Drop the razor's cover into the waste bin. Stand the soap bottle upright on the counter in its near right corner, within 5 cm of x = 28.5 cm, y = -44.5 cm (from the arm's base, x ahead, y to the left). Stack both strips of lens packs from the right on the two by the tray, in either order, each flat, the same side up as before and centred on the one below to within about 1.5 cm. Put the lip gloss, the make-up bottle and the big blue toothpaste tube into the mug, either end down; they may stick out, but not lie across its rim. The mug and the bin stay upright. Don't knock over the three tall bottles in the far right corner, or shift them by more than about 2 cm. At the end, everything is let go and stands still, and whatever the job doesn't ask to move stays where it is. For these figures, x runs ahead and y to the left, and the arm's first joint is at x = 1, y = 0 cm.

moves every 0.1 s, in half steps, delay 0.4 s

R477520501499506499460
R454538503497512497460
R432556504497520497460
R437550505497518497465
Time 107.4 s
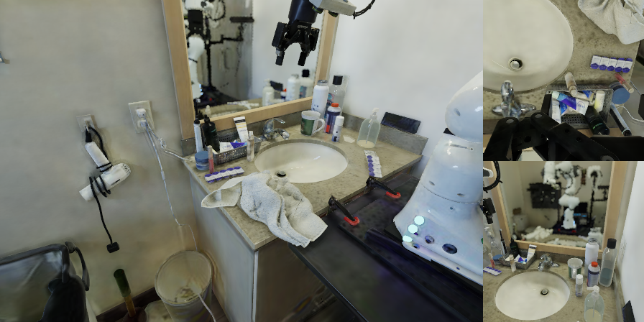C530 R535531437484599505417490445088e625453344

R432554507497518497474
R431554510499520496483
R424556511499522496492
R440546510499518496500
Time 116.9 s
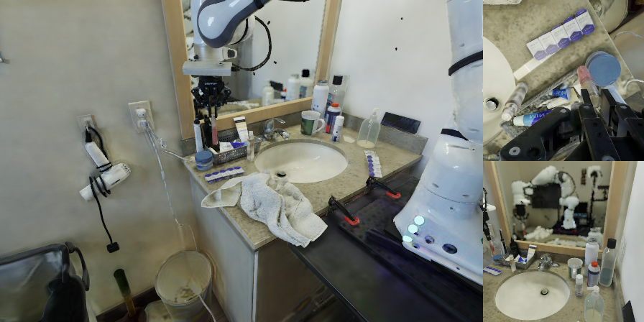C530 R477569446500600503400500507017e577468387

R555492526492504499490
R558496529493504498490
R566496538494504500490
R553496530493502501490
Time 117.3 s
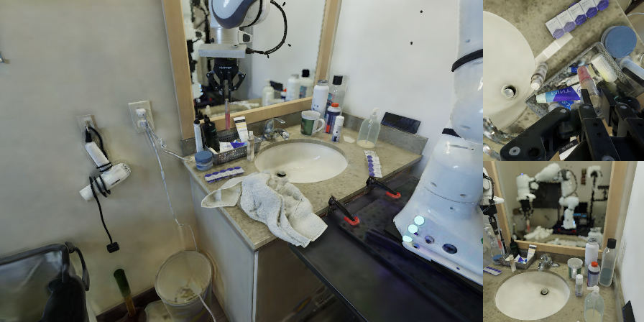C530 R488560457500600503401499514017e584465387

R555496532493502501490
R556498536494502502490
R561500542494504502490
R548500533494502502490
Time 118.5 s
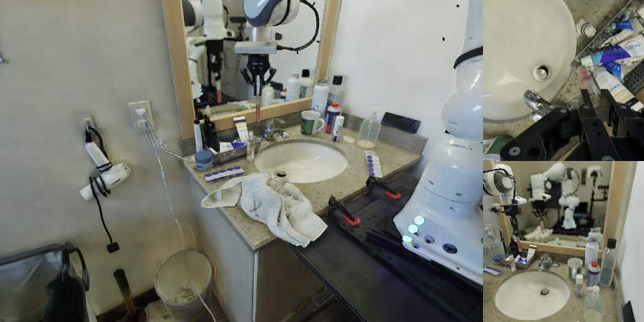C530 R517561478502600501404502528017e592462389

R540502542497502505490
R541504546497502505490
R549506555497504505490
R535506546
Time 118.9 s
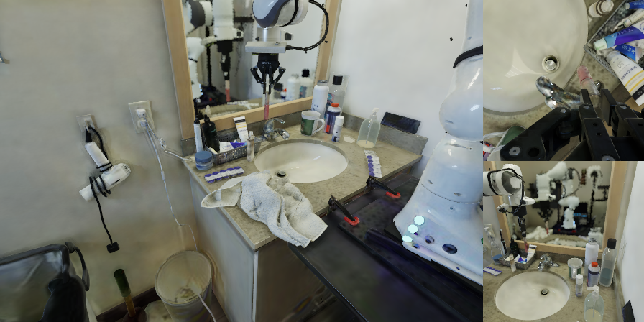C530 R526561485502600501405502532017e594462391

R535508552497502505490
R536510556498502504490
R543512566498502504490
R528510558
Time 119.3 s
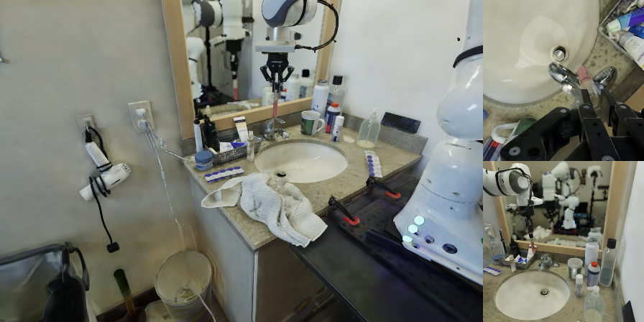C530 R536561491502600501407502536017e596462392

R530510564497502505490
R533510567497502505490
R541510573497504505490
R529510563
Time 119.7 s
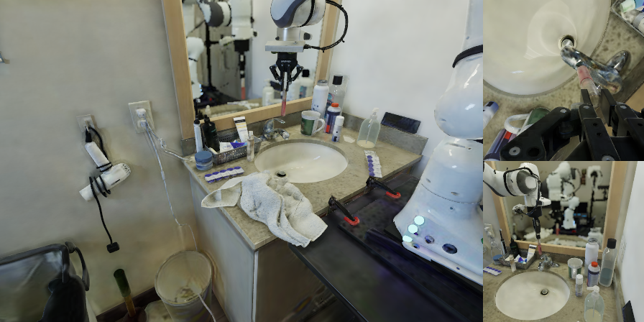C530 R546562497502600501408502540017e597463394

R530510564497500503490
R534510566497502503490
R541510571496502504490
R530510559496500504490
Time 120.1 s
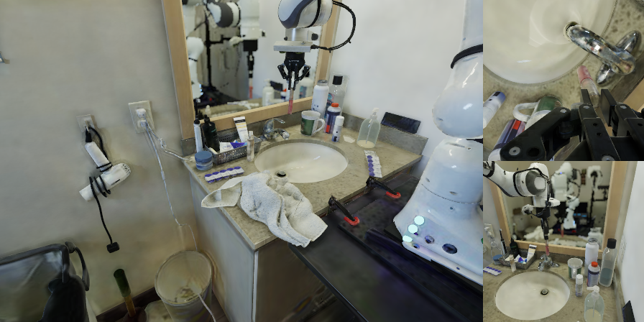C530 R555562505502600501410501544017e599464397

R536510562496500504490
R537510563494502502490
R541510565494502502490
R532510557493500504490
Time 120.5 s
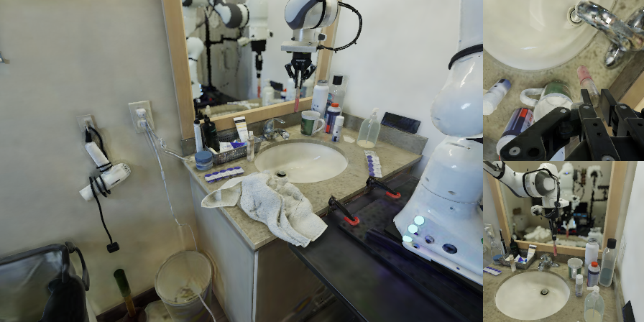C530 R563563513502600502412500548017e600466401

R525512553493500504490
R518512548493498504490
R514510543494498502490
R509510537494498502490
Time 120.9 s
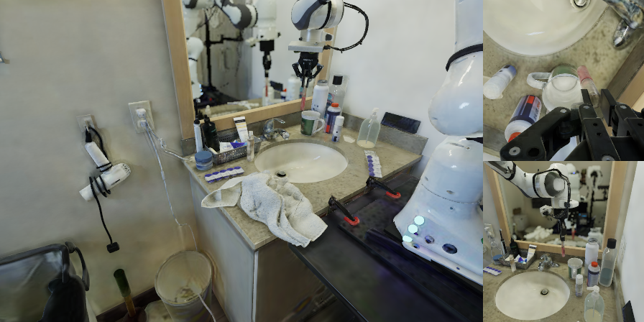C530 R572564520502600503414500551017e601469405

R505508533494496502490
R501508528493496504490
R498508525493496504490
R497508524493496504490
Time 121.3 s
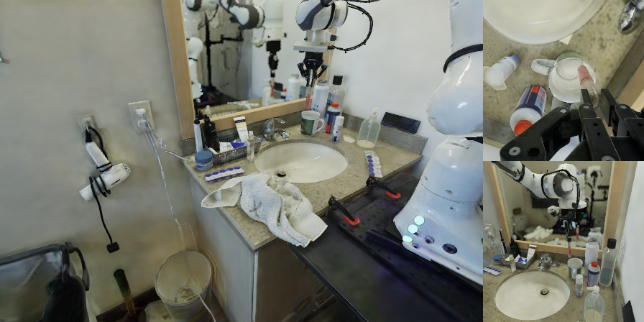C530 R578564525501600502416500554017e602472409

R496510522494494502490
R496510522494494502490
R492510518496494504490
R488508513496494504490
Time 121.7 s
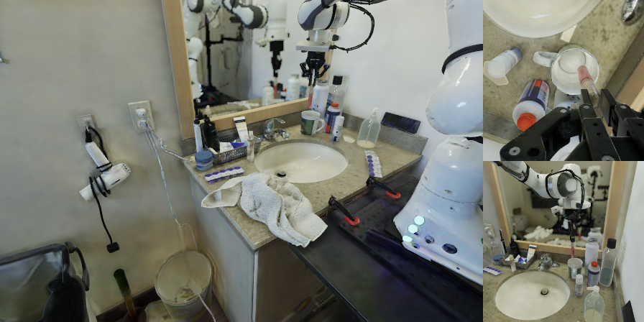C530 R582564529502600502417500556017e602474411

R485508510496494504490
R484508509494492502490
R484508509494492502490
R484508509494492502490
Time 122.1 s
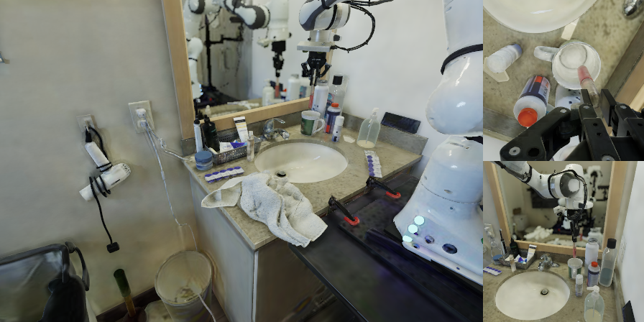C530 R583565531502600502417500556017e602475413

R485506510496494504490
R488502511
R493498507
R498496504
